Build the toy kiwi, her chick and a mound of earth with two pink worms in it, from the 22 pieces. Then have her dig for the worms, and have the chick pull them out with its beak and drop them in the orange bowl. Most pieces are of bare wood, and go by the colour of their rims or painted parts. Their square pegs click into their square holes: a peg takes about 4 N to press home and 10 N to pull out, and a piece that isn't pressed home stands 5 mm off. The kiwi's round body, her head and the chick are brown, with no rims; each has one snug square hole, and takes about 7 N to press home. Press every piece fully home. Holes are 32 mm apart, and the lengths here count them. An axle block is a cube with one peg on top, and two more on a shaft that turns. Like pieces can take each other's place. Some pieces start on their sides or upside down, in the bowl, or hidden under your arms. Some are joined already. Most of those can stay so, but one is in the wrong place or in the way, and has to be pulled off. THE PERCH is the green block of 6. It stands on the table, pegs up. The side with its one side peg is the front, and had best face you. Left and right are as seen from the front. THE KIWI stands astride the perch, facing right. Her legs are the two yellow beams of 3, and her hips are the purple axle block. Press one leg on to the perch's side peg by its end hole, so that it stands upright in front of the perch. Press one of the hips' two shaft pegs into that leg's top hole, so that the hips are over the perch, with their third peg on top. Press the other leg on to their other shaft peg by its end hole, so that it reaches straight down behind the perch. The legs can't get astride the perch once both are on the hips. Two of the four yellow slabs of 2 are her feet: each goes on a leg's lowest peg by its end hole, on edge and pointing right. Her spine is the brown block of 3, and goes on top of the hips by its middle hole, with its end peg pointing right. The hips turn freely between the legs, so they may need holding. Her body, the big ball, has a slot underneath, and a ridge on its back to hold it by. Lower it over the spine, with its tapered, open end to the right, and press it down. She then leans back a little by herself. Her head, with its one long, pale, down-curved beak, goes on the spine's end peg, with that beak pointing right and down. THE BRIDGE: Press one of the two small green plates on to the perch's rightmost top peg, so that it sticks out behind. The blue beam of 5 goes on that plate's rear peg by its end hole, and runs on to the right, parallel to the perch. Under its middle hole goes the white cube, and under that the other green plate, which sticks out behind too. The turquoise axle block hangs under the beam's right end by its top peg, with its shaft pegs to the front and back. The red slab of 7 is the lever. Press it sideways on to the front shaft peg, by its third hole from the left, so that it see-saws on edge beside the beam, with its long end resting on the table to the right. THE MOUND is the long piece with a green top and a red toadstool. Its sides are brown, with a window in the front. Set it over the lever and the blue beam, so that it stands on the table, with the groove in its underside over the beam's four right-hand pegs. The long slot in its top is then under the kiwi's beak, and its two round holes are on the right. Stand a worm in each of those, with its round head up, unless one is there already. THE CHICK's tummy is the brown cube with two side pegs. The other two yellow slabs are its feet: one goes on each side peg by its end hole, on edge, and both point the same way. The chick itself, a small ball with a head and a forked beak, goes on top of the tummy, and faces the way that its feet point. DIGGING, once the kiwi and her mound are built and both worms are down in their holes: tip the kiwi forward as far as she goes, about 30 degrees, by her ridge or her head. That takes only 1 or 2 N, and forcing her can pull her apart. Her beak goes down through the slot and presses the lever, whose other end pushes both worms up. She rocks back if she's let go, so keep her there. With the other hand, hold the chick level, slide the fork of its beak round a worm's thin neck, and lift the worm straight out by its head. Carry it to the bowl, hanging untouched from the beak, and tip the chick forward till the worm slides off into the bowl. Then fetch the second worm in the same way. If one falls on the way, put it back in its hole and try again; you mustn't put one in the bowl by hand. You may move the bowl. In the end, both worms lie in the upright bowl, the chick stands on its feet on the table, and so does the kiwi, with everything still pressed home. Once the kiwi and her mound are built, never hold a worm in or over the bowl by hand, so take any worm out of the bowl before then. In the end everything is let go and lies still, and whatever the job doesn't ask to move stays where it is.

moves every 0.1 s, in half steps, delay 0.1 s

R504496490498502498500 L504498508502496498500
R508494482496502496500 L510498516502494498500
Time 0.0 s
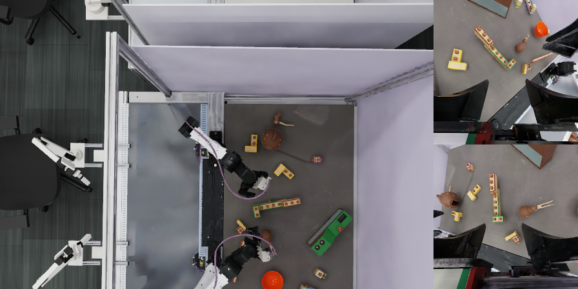C588 R541954150575559531513533406089 L537950205556551435446464424088

R513484458490506492500 L521494534506486496500
R519474438484508490500 L531490549510480492500
R520464418478512486500 L537484567514474488500
R518456410476512484500 L537476575516470486500
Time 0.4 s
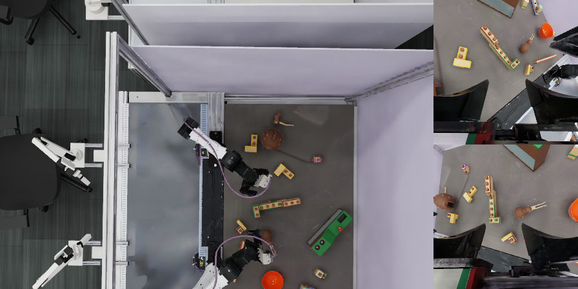C588 R543954143577560524510526404089 L539952210561554442452467419088

R516450420478510484500 L535472571514474484500
R512440416476510482500 L531466575516472484500
R510438412474510483500 L532460579518472484500
R506444420476510484500 L527460573516474484500
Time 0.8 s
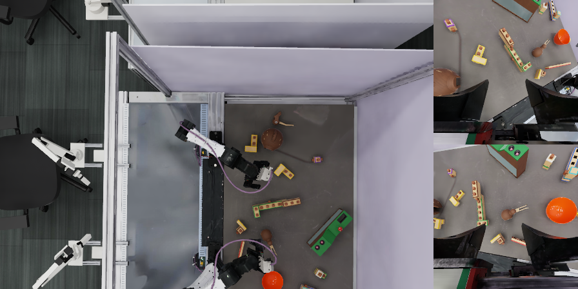C588 R545951133580559515506517402089 L543952219569555454462474411088

R503446422476510484500 L524458582518472484500
R499450430478510486500 L520462590520470486500
R499454444482508488500 L513464576518474488500
R501458456486508488500 L511462576520474488500
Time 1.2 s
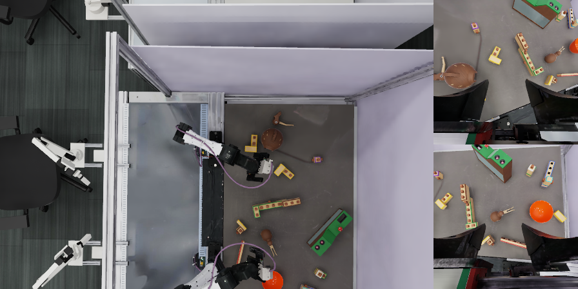C588 R545947122582557506502507400089 L547949231577556469475482405088

R501462470490506490500 L505464570520478490500
R502464476492506490500 L505466572518476490500
R504464478494506490500 L503466558514482490500
R504462482496506490500 L501468546514484490500
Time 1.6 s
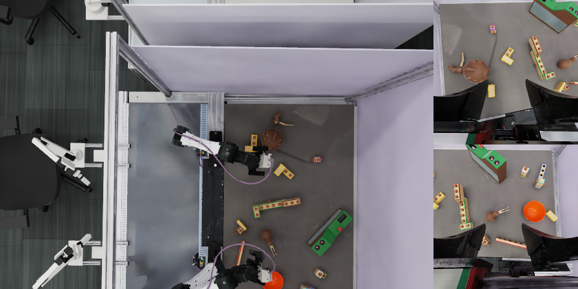C588 R544947119582557502501502400089 L547948240581556482486490402088

R504462484498506490500 L499468540512488492500
R504464488498504490500 L501468538512488492500
R506464488500504490500 L501466538510488492500
R506466488500504490500 L501468532510490492500
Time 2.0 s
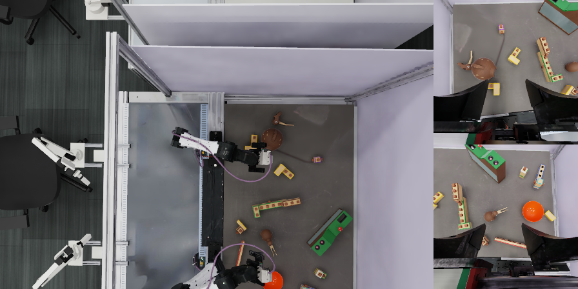C588 R544946118582556501501501400089 L547947245582556490491494401088

R506466490500504490500 L500468526508492492500
R504466492500504490500 L500468524508492492500
R504466494500504490500 L500468526508492492500
R504466494500504490500 L501468528506490490500
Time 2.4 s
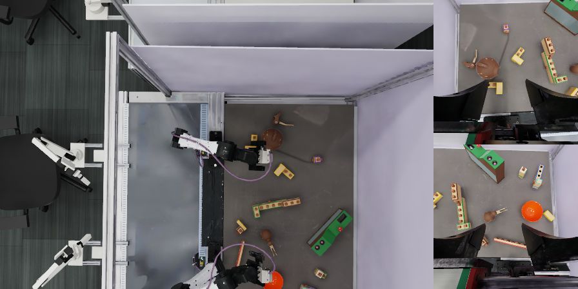C588 R544946118583556501501500400089 L547947248582557494494497400088

R504466492502504490500 L500468524506492490500
R504466492502504490500 L500470518504494492500
R504466492502504490500 L502474512504498492500
R504466494502502490500 L502474510504498494500
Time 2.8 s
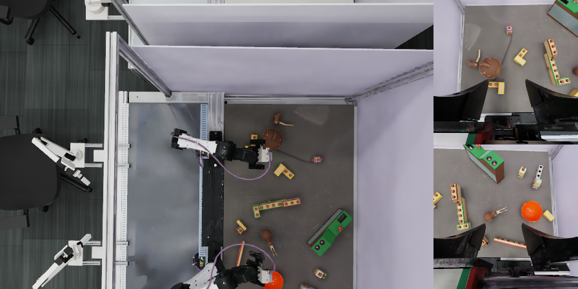C588 R544946117583556500500500400089 L546946250583556497497498400088

R504466496502502490500 L504474508504498494500
R504466496502502490500 L502474506504498492500
R504468496502502490500 L504474506504498492500
R504468496502502490500 L504472506502498492500
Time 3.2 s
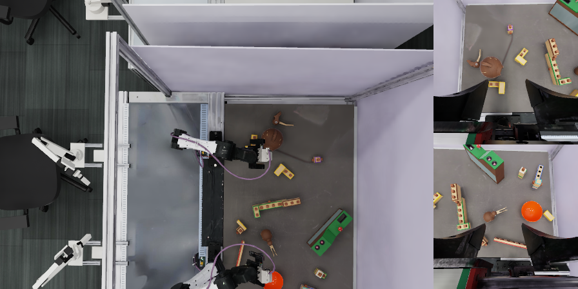C588 R544946117583556500500500400089 L546946251583556498498499400088

R504468496502502490500 L504474506502498492500
R506468496500502490500 L504474506502500492500
R506468496500502492500 L504474504502500492500
R506470496500502492500 L504474504502500492500
R506472494500504492500 L504474502502500492500
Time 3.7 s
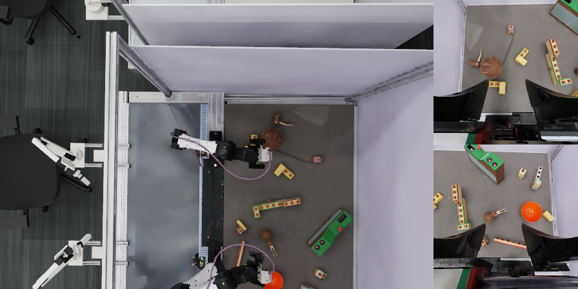C588 R544945117583555501501500400089 L546946251583556498498499400088

R504478496500504494500 L504474502502500492500
R504478496500504494500 L504474502502500492500
R504478494500504494500 L504474504502500492500
R504480494500504494500 L504474506502500492500
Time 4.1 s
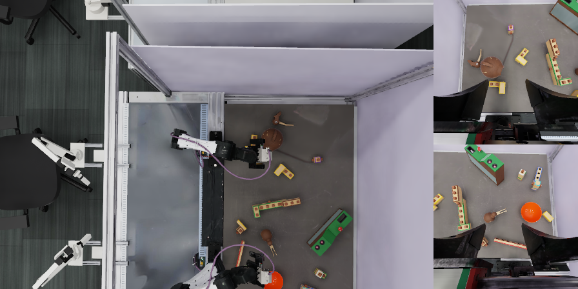C588 R544944117584555500500500400089 L546946251583556498498499400088

R504480494500504494500 L504474504502500494500
R504478494500504494500 L504476502502500494500
R504480494500504494500 L502478502500500494500
R504480494500504494500 L502482502
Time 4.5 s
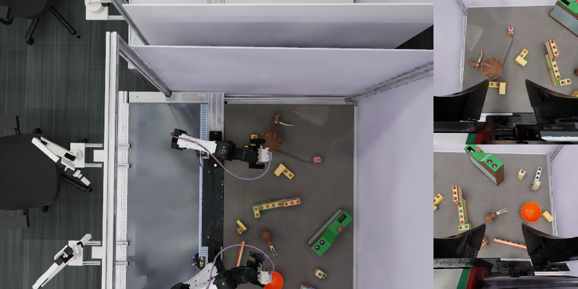C588 R544944117584555500500500400089 L546945251583555498498499400088

R504480494500504494500 L502484504
R504480494500504494500 L502484502
R504480494500504494500 L502484502
R504480494500504494500 L502484502
R504480494500504494500 L508482496500500498460
R504480496500502494500 L514480490498500502460
R502484498 L529480473494500510471
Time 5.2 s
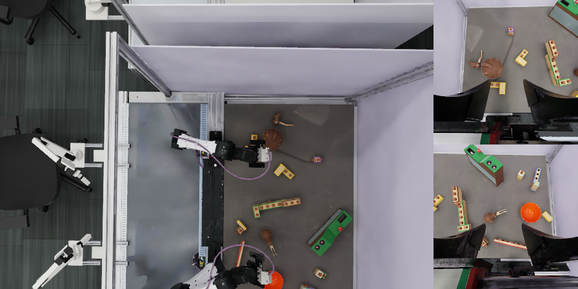C588 R545943117584554500499500400089 L547944251584554498498499400064

R502492498 L541484459490500518500
L553498441487500526500
L555506433485498530500
L543506441487496526500
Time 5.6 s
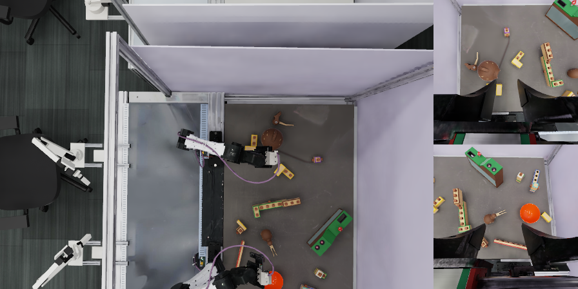C588 R545942117585553499499500400089 L555943244577564495497496400049

L537504439486494524500
L537506435486494524500
L539512433488494524500
L539524431491494526500
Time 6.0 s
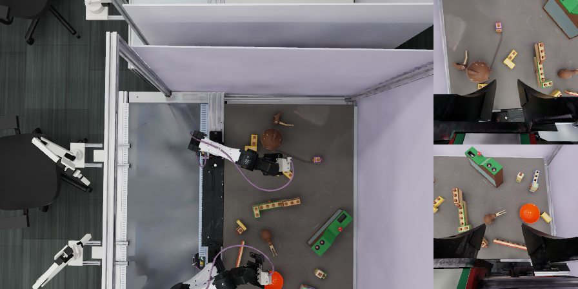C588 R545942117585553499499499400089 L563944234568573493499491400049

L535530429493492526500
L533530427493492526500
L531534423494492526500
L527540425496490526500
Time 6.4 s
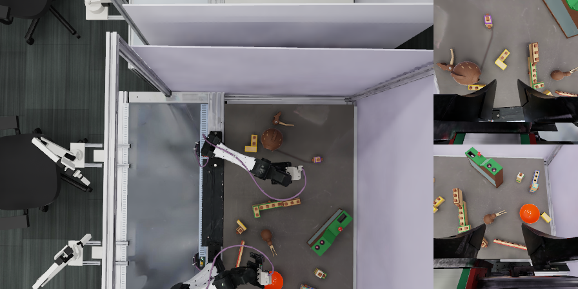C588 R545942117585553499499499400089 L569948225560580492501489401049

L525546426498490526500
L519550428500490526500
L517554430500490524500
L513556430502488524500
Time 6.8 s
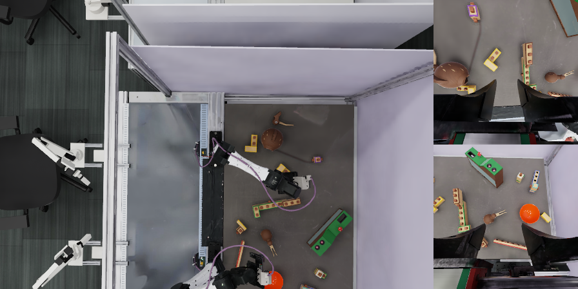C588 R545942117585553499499499400089 L575956211549587493505488401049

L503538454502490518500
L501540452502490516500
L497546454504490516500
L501554440506490518500
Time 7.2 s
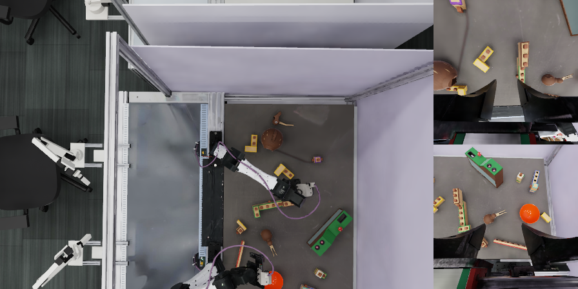C588 R545942117585553499499499400089 L577963203542590494510489401049

L499570432508490522500
L495578436510490522500
L489572448510490520500
L487548466508490516500
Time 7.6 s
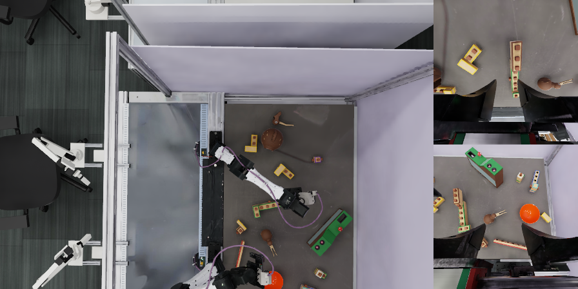C588 R545942117585553499500500400089 L579974192534594498512493401049

L488538474508490512500
L488530478508492510500
L486532478508494510500
L484534480508494510500
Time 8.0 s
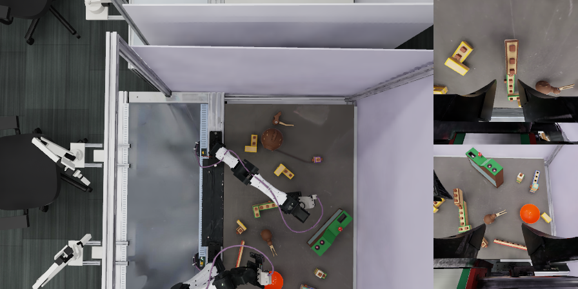C588 R545942117585553500500500400089 L579978188531595499515494401049

L482532486508494510500
L484524492508494508500
L486520492508496506500
L486518492508496506500
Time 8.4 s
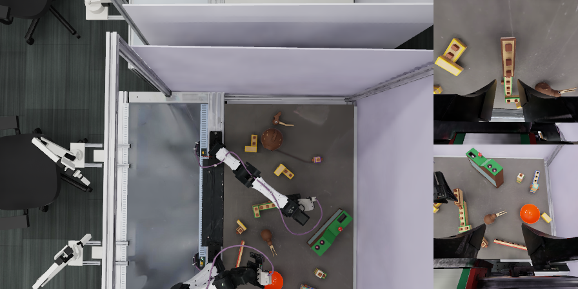C588 R545942117585553500500500400089 L578982185528596501517496401049

L486522490508498506500
L484524492508496508500
L486520496508496506500
L486514500508498506500
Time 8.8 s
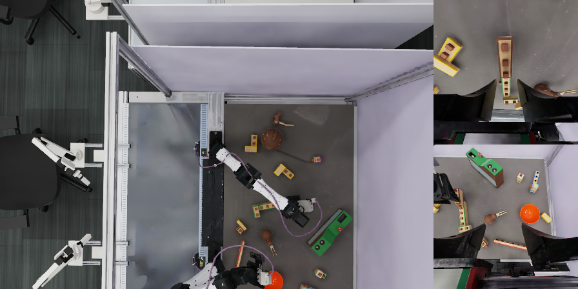C588 R545942117585553500500500400089 L578985183526596502517497402049

L486508502508498504500
L486506502508498504500
L486506504508498504500
L486508504508498504500
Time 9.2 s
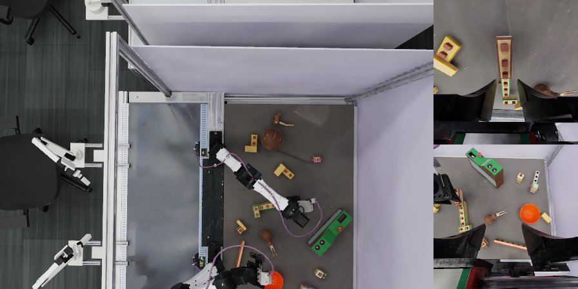C588 R545942117585553500500500400089 L578985183526596502518497402049

L488508504508498504500
L488508504508498504500
L488508504508498504500
L488508504508498504500
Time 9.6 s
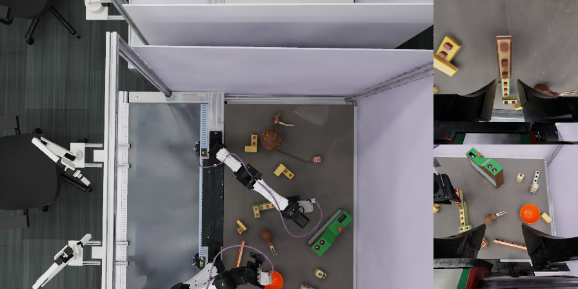C588 R545942117585553500500500400089 L578985183526596502518497402049

L486508504508498504500
L488508504506500504500
L490506504506500504500
L492506506506500504500
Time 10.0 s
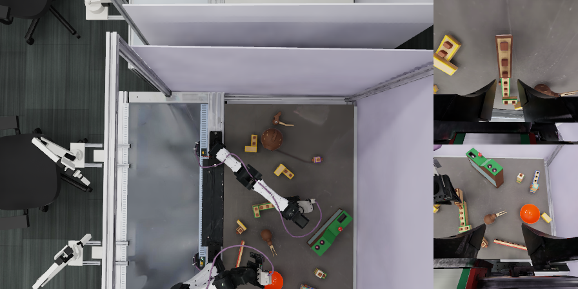C588 R545942117585553500500500400089 L577985183526597503518498402049

L492506506
L492506504
L492506504
L492506504
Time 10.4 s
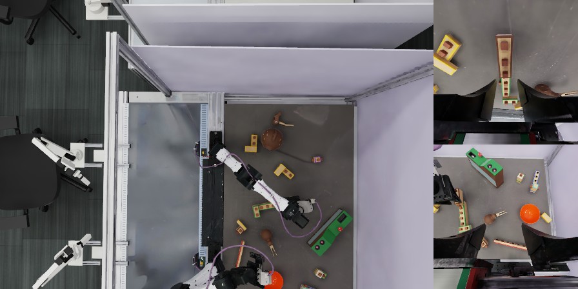C588 R545942117585553500500500400089 L577985183525597503518499402049

L492506504
L492504504
L492504504
L492504504
L492506504
L492506504
L492506504
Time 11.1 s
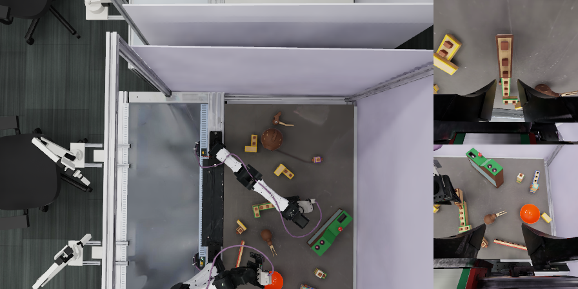C588 R545942117585553500500500400089 L577985183525597504518499402049

L494504504
L494504502
L496510504504500500500
L498514504
L498520504504500498500
L500526504
L500530504
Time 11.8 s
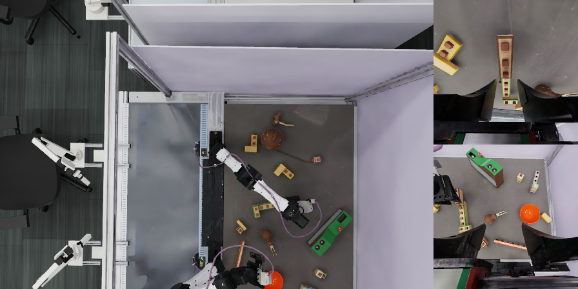C588 R545942117585553500500500400089 L577986183525597504518500402049

L500526504502502498500
L502520502
L500524504
L502520504
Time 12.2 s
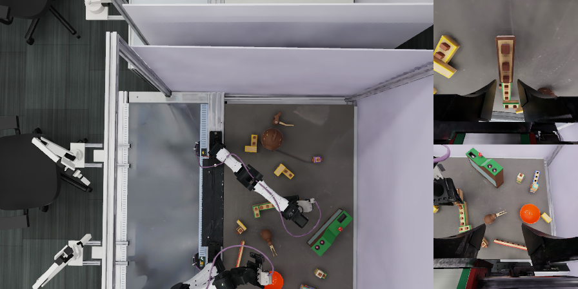C588 R545942117585553500500500400089 L578989183526597505518500402049

L504524504
L502526506
L502524506
L502528510
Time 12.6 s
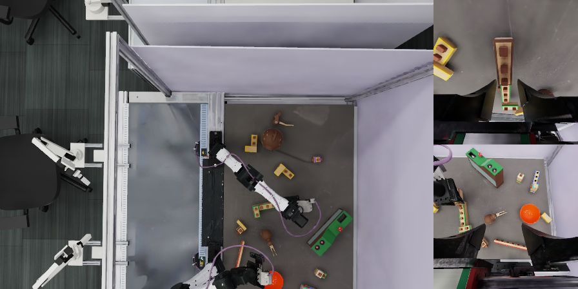C588 R545942117585553500500500400089 L578991183527596504518499402049

L502530510
L502528512
L500524512
L498522512506502502500
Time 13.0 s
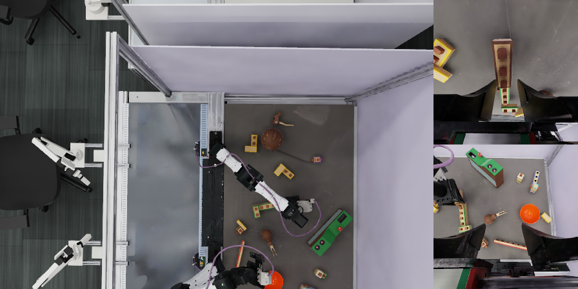C588 R545942117585553500500500400089 L579992182527596503518498402049

L498520514506502502500
L498518514506502502500
L498518512506502502500
L498518512506502504500
L498518512506502504500
L498518512506502504500
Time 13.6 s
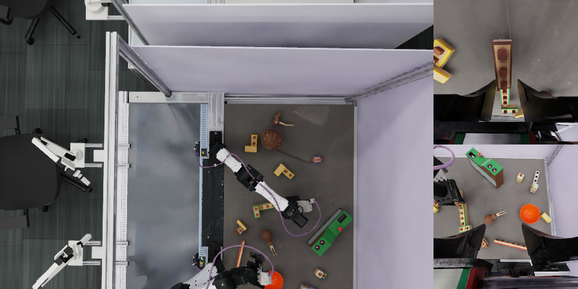C588 R545942117585553500500500400089 L579993183527596504518499402049

L498514512
L498510512
L498508512
L498508512
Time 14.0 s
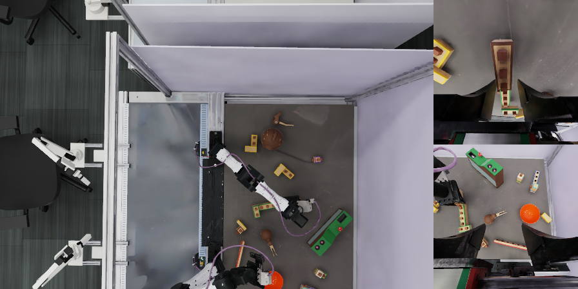C588 R545942117585553500500500400089 L579994183527596504518499402049

L498508510
L498508512
L498508510
L498508510
L498508508
L498508508
L496508508
L498508508
L496508508
L498508508
L496508508
L498508508
L498508508
L498508508
L498508508
L498508508
L498506508
L496506506
L496504506
L496504504
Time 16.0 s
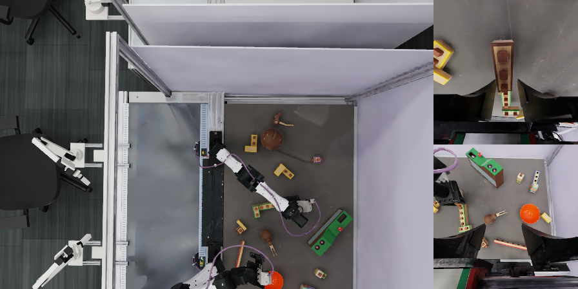C588 R545942117585553500500500400089 L579994183527596505517501401049

L496504504
L496504504
L496504504
L496504504
L496504504
L496504504
L496502502
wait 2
L500498500500500500460
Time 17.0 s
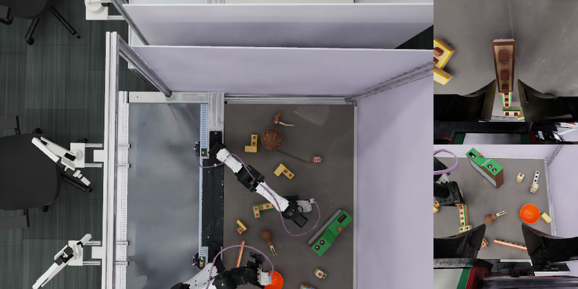C588 R545942117585553500500500400089 L578995183526596506517501401049

L500498500500500500460
L500498500498500498462
L500498500498500498470
L500500500498500500470
